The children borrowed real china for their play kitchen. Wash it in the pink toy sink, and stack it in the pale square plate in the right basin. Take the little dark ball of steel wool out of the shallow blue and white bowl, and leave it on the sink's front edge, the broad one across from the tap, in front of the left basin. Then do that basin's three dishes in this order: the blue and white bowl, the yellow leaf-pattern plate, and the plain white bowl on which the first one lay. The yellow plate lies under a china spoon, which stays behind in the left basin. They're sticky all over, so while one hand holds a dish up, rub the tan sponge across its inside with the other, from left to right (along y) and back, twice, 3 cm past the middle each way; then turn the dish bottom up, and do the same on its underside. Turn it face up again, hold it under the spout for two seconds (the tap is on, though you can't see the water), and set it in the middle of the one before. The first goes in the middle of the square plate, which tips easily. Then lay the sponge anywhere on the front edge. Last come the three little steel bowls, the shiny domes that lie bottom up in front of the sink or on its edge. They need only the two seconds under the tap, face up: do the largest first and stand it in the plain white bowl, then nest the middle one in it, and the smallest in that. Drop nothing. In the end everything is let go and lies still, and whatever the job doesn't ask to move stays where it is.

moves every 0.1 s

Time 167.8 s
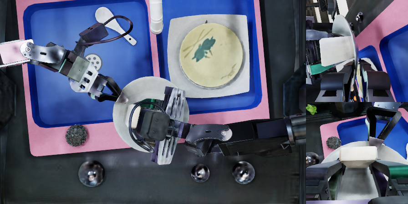C590 R490671240423562516479499402035 L489675248578551463455586525005

R530510503 L503493500498499498496
R540510503 L502494500
R535509501 L502494499
R536506500 L502493499
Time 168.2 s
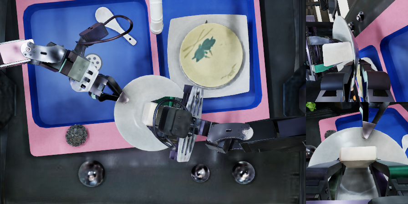C590 R500672241423561516479499402035 L489675248578551463455586523005

R542504500 L501494500
R534503500 L501494499
R526500500 L501494500
R522497500 L501495499
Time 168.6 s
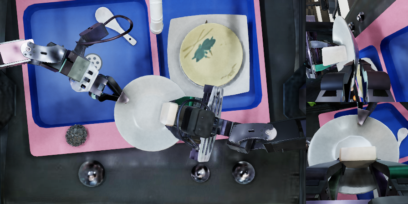C590 R509672241423562516479499402035 L489675248578551463455586523005

R510500500 L501495500
R498506500 L501494500
R481511501 L501495500
R468511502 L501495499
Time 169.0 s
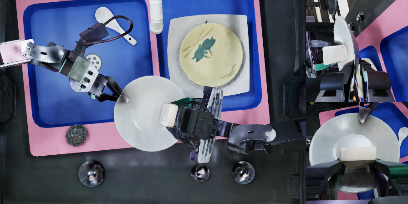C590 R508673240424563516479500402035 L489675248578551463455586524006

R473507503 L502494500
R471498504 L502494500
R465492505 L502494501
R469492505 L503492501
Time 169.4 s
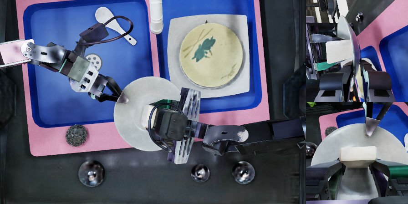C590 R497674240424564516479500402035 L489675248577551463455586524007

R476491506 L503492501499499497494
R479488504 L502493500
R493495504 L502493501
R507500504 L502493501
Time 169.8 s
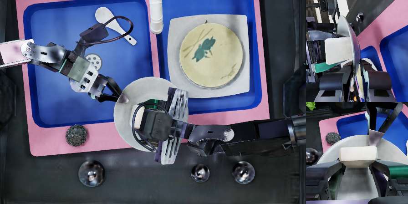C590 R492673240425564516479499402035 L489675248578551463456586525007

R522507504 L502494501
R535509504 L502493501
R534510503 L501494500
R537506500 L501494500
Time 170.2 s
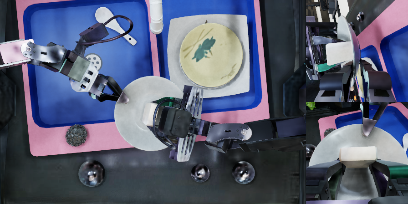C590 R501674241423562516479499402035 L489675248578550463455586524007

R542504501 L501494500
R534504501 L501494499
R525500500 L501494500
R522497500 L500496499
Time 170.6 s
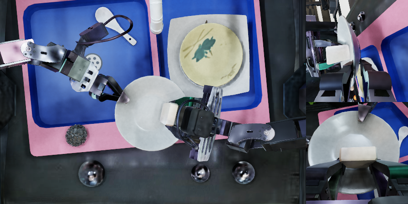C590 R510674241423562516479499402035 L489674248579550463456587523007

R510500500 L500495500
R497504501 L500496500
R481508502 L500496500
R468507503 L500495500
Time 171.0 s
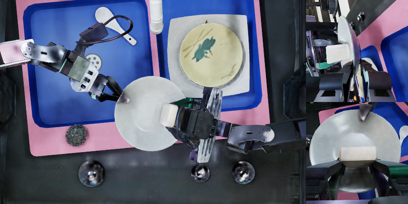C590 R508675240424563516479499402035 L489675248578550463456586523007

R473504503 L501494500
R471496505 L501495501
R465490506 L502493500
R468490506 L502493500
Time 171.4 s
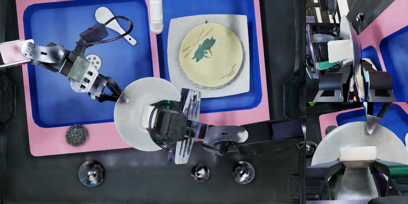C590 R497675240424564516480500402035 L489675248578551463455586524008

R474488506499503501490 L503493500
R479487505 L502493501
R486489505 L502493501
R493491506 L502493501
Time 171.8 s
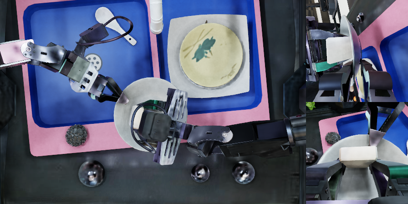C590 R492673240425564516478500402035 L489675248578550463455586524008

R499478505 L502494500
R503465505 L502494501
R520456505 L502494501
R536450505498502503490 L502494501500499499494
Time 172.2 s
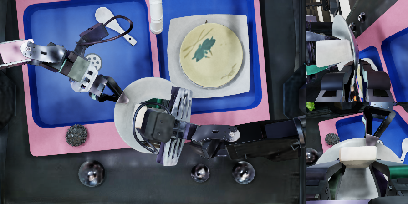C590 R495666241426565518477501403035 L489674248578550463456587522005

R544458504498501502490 L501496502
R545471500 L501496501
R544479498 L500497501
R532485498 L500497501
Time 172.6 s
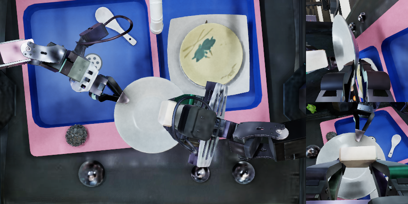C590 R509657242426565518476499403035 L489674248578550463455587522005

R532486498 L501496501
R537486499 L500496500
R542484498500499500490 L501496501
R531488498 L501496501
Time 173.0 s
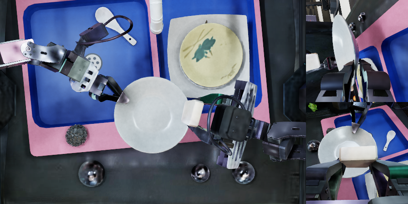C590 R521652243426564518477499403035 L489674248578550463455587522005

R528490499 L501496500
R528492500500500499490 L500496500
R527492499 L501496501
R523494498 L500496501
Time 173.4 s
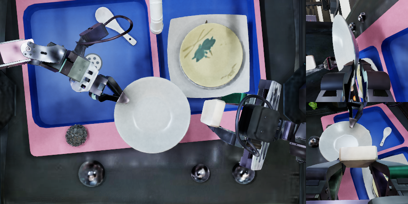C590 R529649243426565518476500403035 L489674248578550463455587522005

R519494498 L500496500
R516496499 L501496500
R512497499 L500497501
R510498499 L500496501
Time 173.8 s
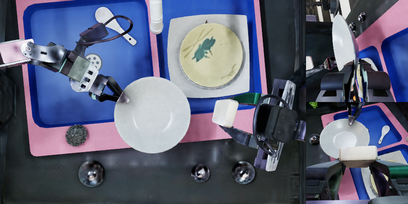C590 R534648243426565518477500403035 L489674248578550463455587522005

R509498499 L500496500
R510498499 L500497501
R510498500499499499490 L501496501
R508498499 L501496501
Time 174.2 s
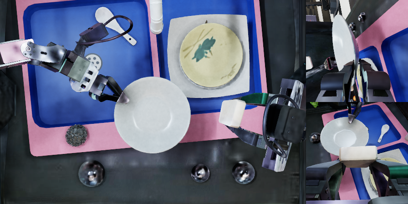C590 R537647243426565517477499403035 L489674248578550463455587522005

R504500499 L500496501
L500496501
L500497501
L501496501
L500496500
L501496500
L500496501
L500497500
L500497500
L500496501
L500497501
L500497500
L500496501
L500497500
L500496501
L501492501499500493496
L501488500496500488496
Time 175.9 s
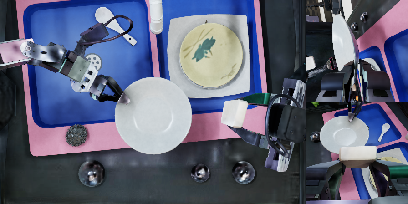C590 R538647243427566516477499403035 L490672247581545462460589522005

L499486500492500484496
L498487502489499483496
L498487503488499482496
L498489502488499483496
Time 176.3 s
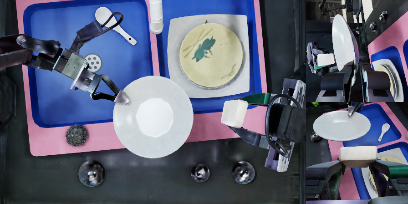C590 R538647243427566516477499403035 L490666248588522458482598513005

L497488501488499482496
L497489501488499482496
L498488501488499482496
L497487501488500482496
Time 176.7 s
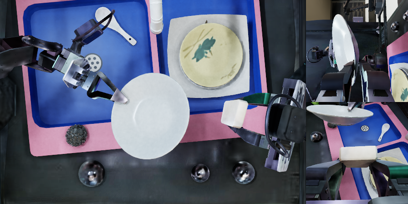C590 R538647243427566516477499403035 L490660248590495457506600501005

L497488501488500482496
L497487501489500481496
L496487500489500481496
L495487498489500481496
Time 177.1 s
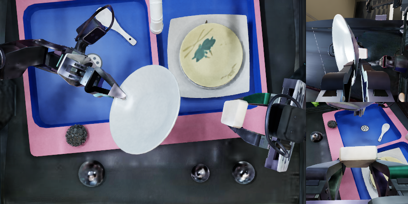C590 R538647243427566516477499403035 L490655250587469461529595489005

L495487496489501481496
L496486496490501480496
L497484497490501479496
L497483497490501480496
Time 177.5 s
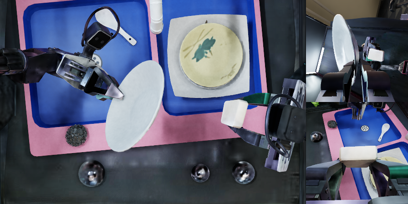C590 R538647243427566516477499403035 L490650250576445466550583477005

L496485497491501481496
L496486498492501483496
L496492497480516497496
L497496497469532509496
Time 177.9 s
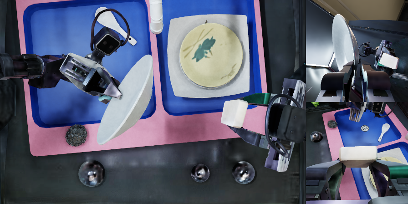C590 R538647243427566516477499403035 L489646250566430471555571456005

L498499497463541517496
L497500496462543518496
L497500495462544518496
L497500495462544518496
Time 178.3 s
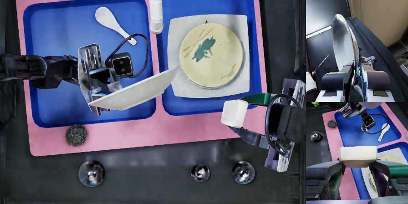C590 R538647243427566516477499403035 L489646251565430470503542409005

L497500495463544518496
L497500496462544518496
R498495501501501501490 L498500495462544518496
R496490500501500503490 L497499496462544518496
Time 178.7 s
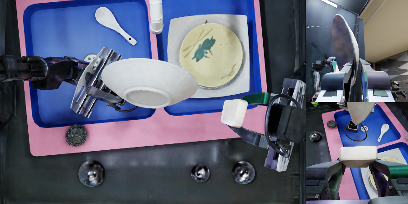C590 R538647243426566517477500403035 L489646251564430469448490415005

R491477500501500506490 L497499495463543518496
R488467499501500508490 L497500496467539516496
R488469499501500508490 L497500495476529512496
R490472499501500507490 L496499495480524510496
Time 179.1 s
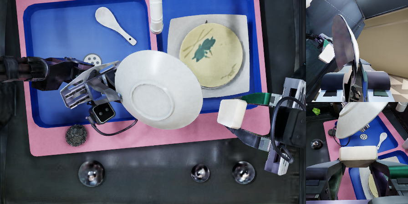C590 R535640243422560519478501403035 L490646251563429468424453455005

R491474499500500506490 L496499496482522509496
R492475499499500506490 L496500495483520508496
R493478498500500506490 L496499495486517507496
R494482499500500505490 L495500496489514506496
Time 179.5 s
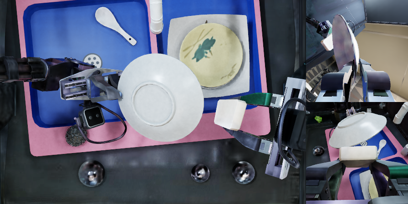C590 R532634243420556519478501403035 L490646251562429468422440482005

R495483499499500504490 L495499496490512505496
R496487499499500503490 L495499497494508503496
R497488499499500503490 L495499496488514506496
R497485500499500504490 L495500496482522509496
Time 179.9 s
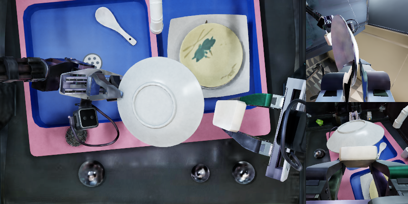C590 R531632243418554519478501403035 L491647251562428468425434500005

R495484500500500504490 L495499496478526511496
R496486500500500503490 L494499496482522509496
R498489500 L495499496490512505496
R499491501 L494499496496505502496
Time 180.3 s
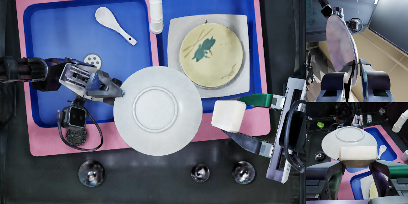C590 R531630243417553519478501403035 L491647251562428469433431527005

R499492500 L494498496498503501496
R499492500 L494499495499503501496
R499493500 L494498495499503501496
R499493500 L494498495499503501496
R499493500 L494498495499503501496
R499493500 L494497496499503500496
R500492500 L494497495499503500496
R499492500 L494497495499503500496
R499492499 L494498496499503501496
R500493500 L494497496499503500496
R499493500 L495497496499503500496
R493493500 L494496496498503500496
R487494500 L494497496499503500496
